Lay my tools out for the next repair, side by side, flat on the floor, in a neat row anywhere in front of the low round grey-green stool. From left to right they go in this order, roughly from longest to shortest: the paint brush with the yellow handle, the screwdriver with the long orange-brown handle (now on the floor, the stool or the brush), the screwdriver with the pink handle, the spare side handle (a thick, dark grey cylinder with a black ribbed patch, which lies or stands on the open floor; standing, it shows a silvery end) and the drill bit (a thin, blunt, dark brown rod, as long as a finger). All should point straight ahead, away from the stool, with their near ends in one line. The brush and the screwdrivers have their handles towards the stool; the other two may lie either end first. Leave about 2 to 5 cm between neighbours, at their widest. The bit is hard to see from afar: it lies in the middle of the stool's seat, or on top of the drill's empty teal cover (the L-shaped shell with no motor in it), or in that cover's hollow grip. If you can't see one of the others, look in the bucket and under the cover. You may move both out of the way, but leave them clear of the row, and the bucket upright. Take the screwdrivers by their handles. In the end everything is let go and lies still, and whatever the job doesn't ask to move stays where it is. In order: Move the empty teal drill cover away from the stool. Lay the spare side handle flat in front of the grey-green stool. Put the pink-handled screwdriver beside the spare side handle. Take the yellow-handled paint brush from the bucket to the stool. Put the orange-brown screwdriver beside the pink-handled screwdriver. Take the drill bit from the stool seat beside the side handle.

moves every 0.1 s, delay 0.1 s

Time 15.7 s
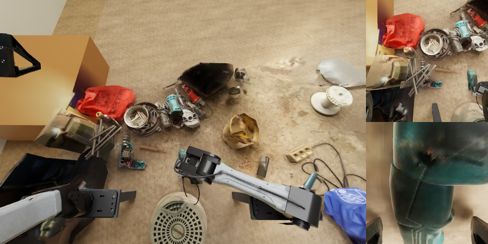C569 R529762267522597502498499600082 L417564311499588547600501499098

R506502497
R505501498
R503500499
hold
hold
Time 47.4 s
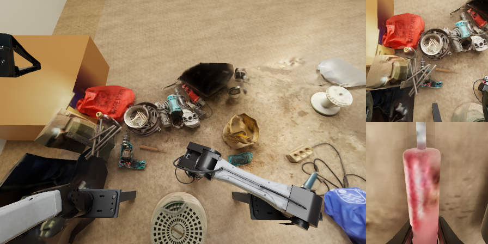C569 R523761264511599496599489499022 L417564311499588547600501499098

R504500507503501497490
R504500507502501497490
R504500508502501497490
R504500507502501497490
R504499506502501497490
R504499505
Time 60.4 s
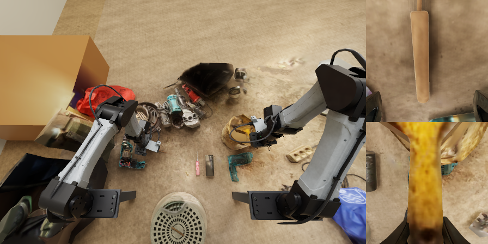C569 R589691293501600497599499514029 L447749305498600500480500402083

L499500498
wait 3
L498507498
L498513496499500501500
L497521498
L499525505
L500525510
L500524510
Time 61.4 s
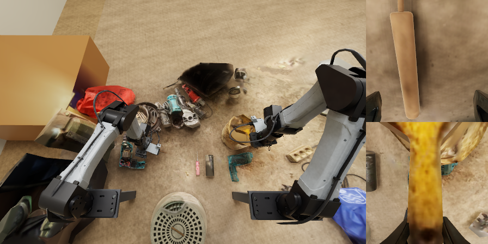C569 R589691293501600497599499514028 L446758303497600498480498402083

L500519509
L500516509501499500500
L500510509
L500506510
L500502509
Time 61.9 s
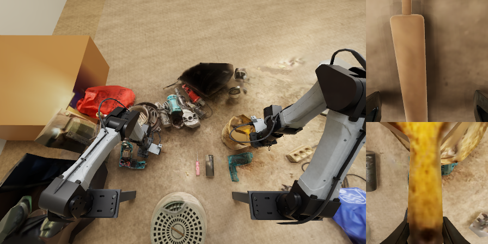C569 R589691293501600497599499514028 L447764304498600499479498402083

L500501508
L500500507
L499500506
L499500506
L499500506
L500500506
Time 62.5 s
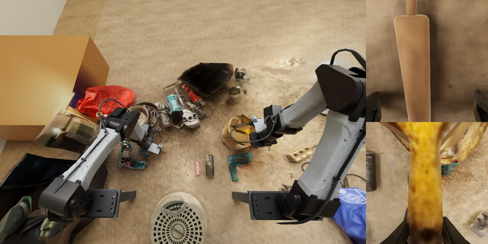C569 R589691293501600497599499514028 L447765305497600499479498402083

L500500506
L500500506502500500460
L500500506502500500460
L500500505502500500460
L500500505502500500464
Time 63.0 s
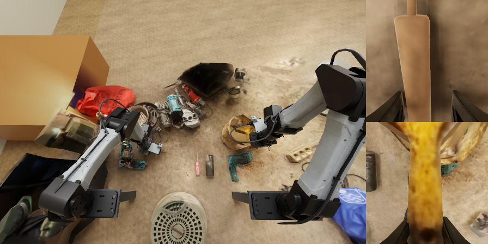C569 R589691293501600497599499514028 L447765305497600499479498402038

L501499505502500500475
L500499504501500500490
L501498508502500500490
L502496512503500500490
L506489525505500499490
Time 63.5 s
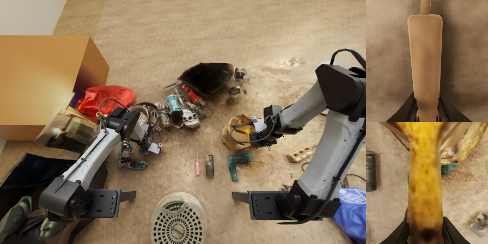C569 R589691293501600497599499514028 L447765305498600499479499402018

L509482537507500498490
L509477538508500498490
L509473538508500498490
L509465534507499498490
L508461530507499498490
L515462518505492498490
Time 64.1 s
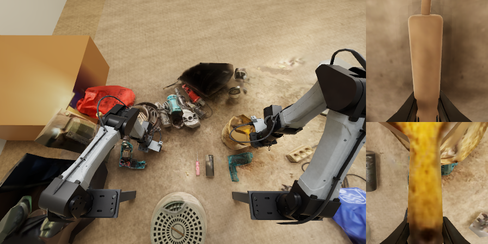C569 R589691293501600497599499514028 L448760309498600500479500402018

L523466507504486497490
L542473497503471496490
L560478491502458494490
L574484487502446493490
L580487486501437491490
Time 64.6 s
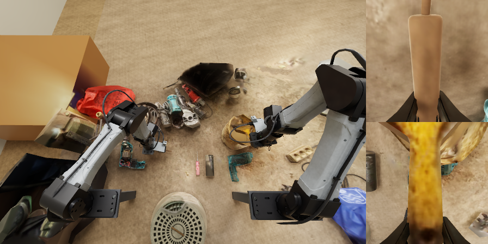C569 R589691293501600497599499514028 L458753301497600497501497400018

L581488485500432492490
L580489483499429492490
L582488482498427492490
L586486483498426491490
L588486481496427491490
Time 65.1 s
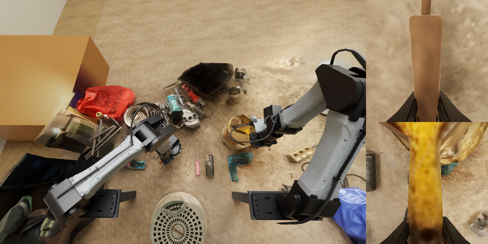C569 R589691293501600497599499514028 L483753289502600496564495423018

L587486477494427491490
L576494479494435492490
L560502480493443494490
L534516487494458497490
L508528490494470501490
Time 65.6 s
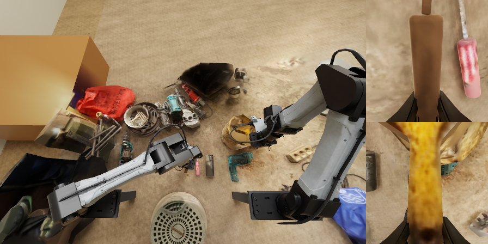C569 R589691293501600497599499514028 L514751283517599499597483480018

L492531492494481503490
L489527494496488504490
L495516498498492502490
L503507502499495500490
L506500504500496499490
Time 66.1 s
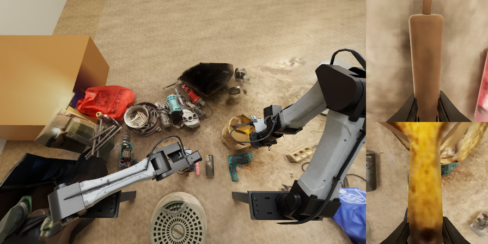C569 R589691293501600497599499514028 L511763279514599497599486498017

L507498504500496499490
L504498503500496500490
L504498503500496500490
L503499502500497500490
L503499502500497500490
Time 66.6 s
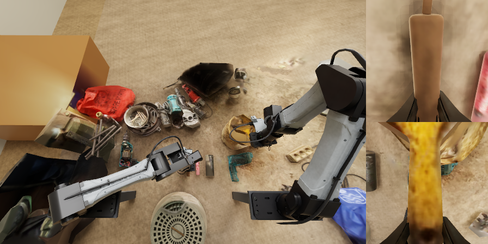C569 R589691293501600497599499514028 L512763280515599497599485499017

L503499502
hold
hold
hold
hold
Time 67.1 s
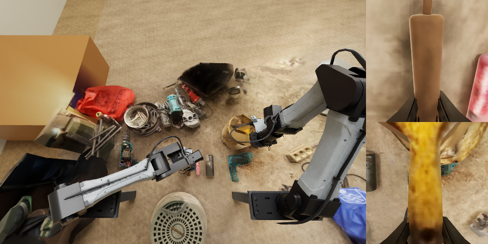C569 R589691293501600497599499514028 L513763280515599498599485501017

hold
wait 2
L505496503501500499528
L510492506501500498528
L516488508502500497518
L521484511502500496500
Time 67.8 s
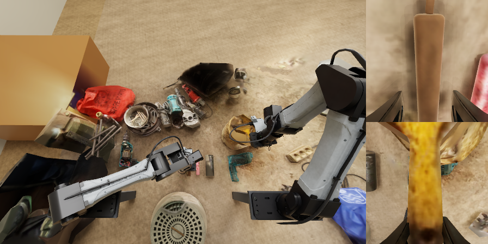C569 R589691293501600497599499514028 L513763280515599497599485502044

L521480511502500496500
L521476511502500495500
R487505496503501500490 L520468510502500496500
R474509491505502501490 L521461511502500495500
R453517483510504502490 L514457516503501495500
R438524478513506503490 L505456519504502494500
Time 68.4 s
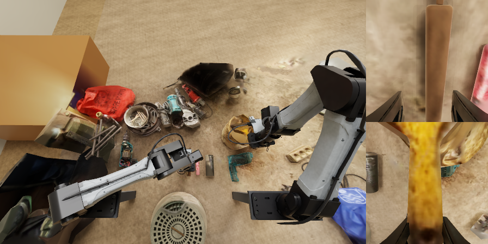C569 R585691293501600500599499515028 L510758279511599496599489502044

R429532476515508504490 L483462525505505496516
R428533480518512505490 L465470530505507497516
R427533490520515506490 L449477530505509498508
R428533496520517506490 L442480528505511499500
R429535499518518507490 L442480526506514499500
